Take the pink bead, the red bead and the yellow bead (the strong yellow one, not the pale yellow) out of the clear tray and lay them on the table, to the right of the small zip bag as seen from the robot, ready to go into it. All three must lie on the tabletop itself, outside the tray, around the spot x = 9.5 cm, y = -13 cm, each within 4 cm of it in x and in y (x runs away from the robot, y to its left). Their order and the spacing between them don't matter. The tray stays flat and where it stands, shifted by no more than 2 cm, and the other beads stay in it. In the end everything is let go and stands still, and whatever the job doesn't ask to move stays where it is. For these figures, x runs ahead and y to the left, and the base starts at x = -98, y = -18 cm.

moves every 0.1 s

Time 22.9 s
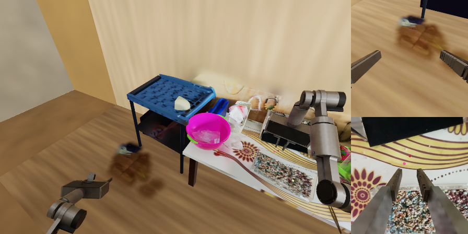C537 R617643382518597519576499435024e597599305 L404687372500566575600502498092e398637243 E500536

R501477473493500506500
R501482477494500505500
R500491488496500503500
R500498498
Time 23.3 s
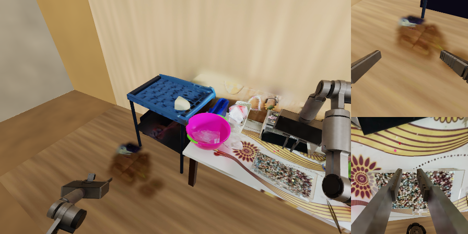C537 R618637374512599512576499435024e600596306 L404687372500566575600502498092e398637243 E500536

hold
hold
hold
R500510485498500502500e502511493
R501530450492500506500e507534477
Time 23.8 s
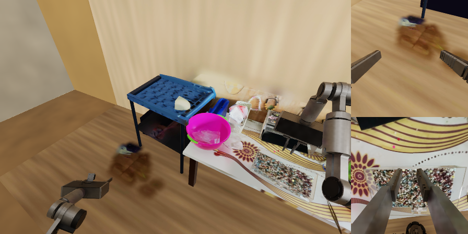C537 R617640369509599510576499435024e600599304 L404687372500566575600502498092e398637243 E500536

R502541423488500509500e512547465
R502531435491500507500e510537468
R502514471496500503500e504516485
R501503494
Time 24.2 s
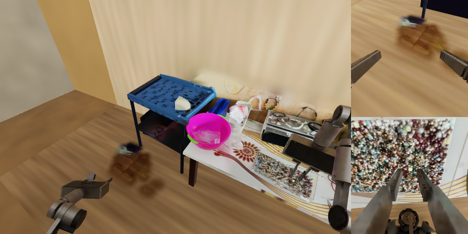C537 R617651348500600499575499434024e602612293 L404687375501566575600502497092e396638245 E500536

hold
hold
hold
R499507499
R499513499500500499500
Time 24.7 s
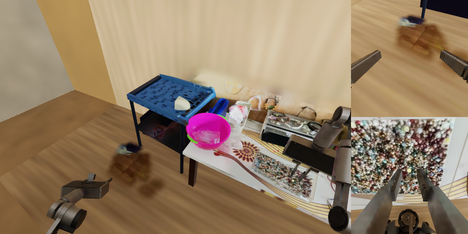C537 R618652348501600500576499435024e603612293 L404687372500566575600502498092e398637243 E500536

R500512499
R500509499
R500505500500500500476
R499501500500500500476
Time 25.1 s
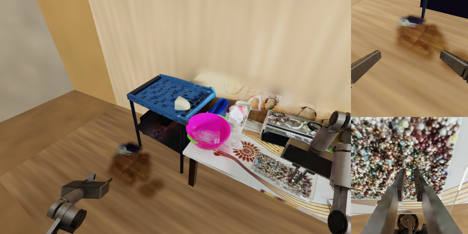C537 R618655348501600499576499436009e603614292 L404687372500566575600502498092e398637243 E500536

R500500500500500500486
hold
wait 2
R500493501
R500487502
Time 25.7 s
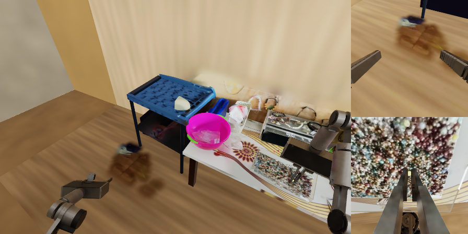C537 R617654348501600499577499436005e603612293 L404687372500566575600502498092e398637243 E500536

R502480517503500498496
R504474532506500495496
R504470540507500494496
R505470543507500495496
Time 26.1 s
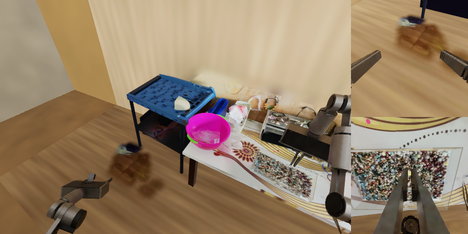C537 R619643362507599507577499436005e602604300 L404687372500566575600502498092e398637243 E500536

R504475537506500496496
R503479529505500496496
R502489515502500498496
R501497503
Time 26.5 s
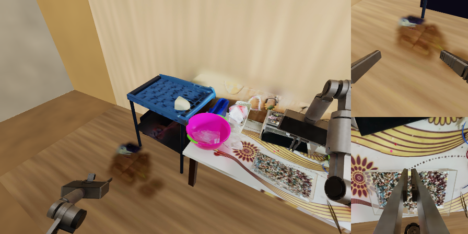C537 R620635372512598513577499436005e602597305 L404687372500566575600502498092e398637243 E500536

hold
hold
hold
R501506505501500499496e499504498
R503520514504501496496e496511494
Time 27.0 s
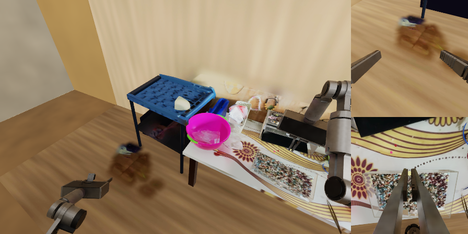C537 R621638374513598515576499435005e601598304 L404687372500566575600502498092e398637243 E500536

R505535523507500494496e494518489
R504542525508499494496e493521487
R502538521507500495496e494518488
R500526514505500496496e496512492
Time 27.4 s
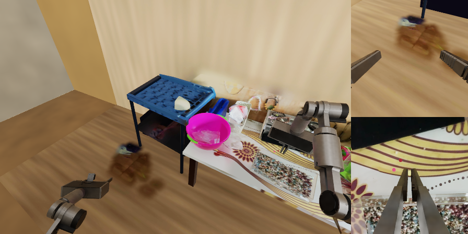C537 R623652383521595524576500435005e599605300 L404687372500566575600502498092e398637243 E500536

R500510506e499505496
hold
hold
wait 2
R500504500
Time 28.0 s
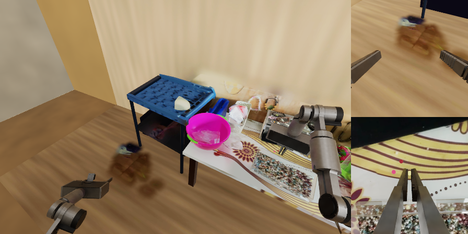C537 R623655384523594526576499435005e598606299 L404687372500566575600502498092e398637243 E500536

R499509501
R499506501500499501514
R500501500499499501512
R500500500499500500506
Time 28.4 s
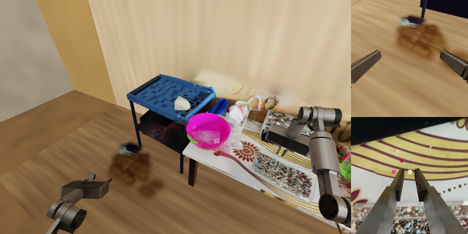C537 R622657384522594525577499436017e598606299 L404687372500566575600502498092e398637243 E500536

hold
hold
hold
R500493500
R500486500
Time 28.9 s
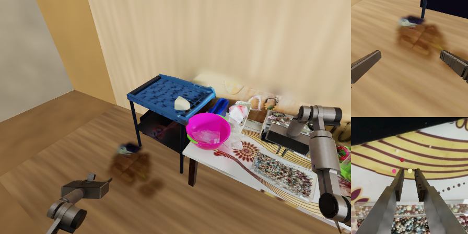C537 R622656384522594525577499436017e598606300 L404687372500566575600502498092e398637243 E500536

R498477496501500500507
R496470493501500500507
R491470485
R487472478
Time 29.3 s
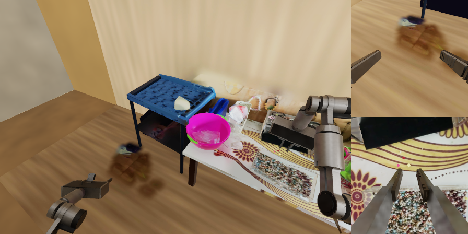C537 R620643380522594526576500435023e597605300 L404687372500566575600502498092e398637243 E500536

R488478480
R490483482
R495491490
R499498498
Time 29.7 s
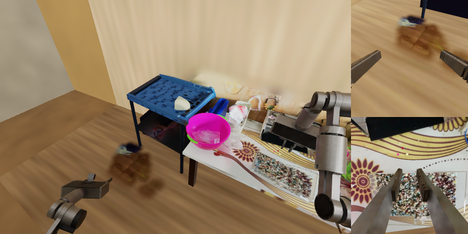C537 R616637374522594526576500435023e596606299 L404687372500566575600502498092e398637243 E500536

hold
hold
hold
hold
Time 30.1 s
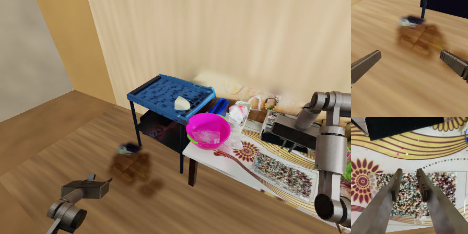C537 R616637374522594526576500435023e596607299 L404687372500566575600502498092e398637243 E500536

hold
hold
hold
hold
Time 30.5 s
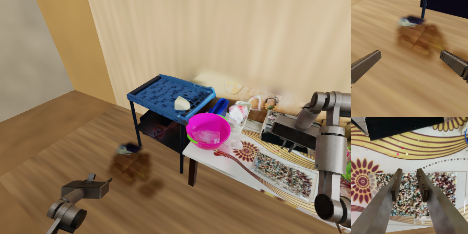C537 R616637374522594526576500435023e596607299 L404687372500566575600502498092e398637243 E500536

hold
hold
hold
hold
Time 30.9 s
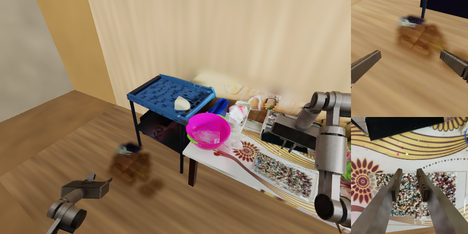C537 R616637374522594526576500435023e596607299 L404687372500566575600502498092e398637243 E500536

done
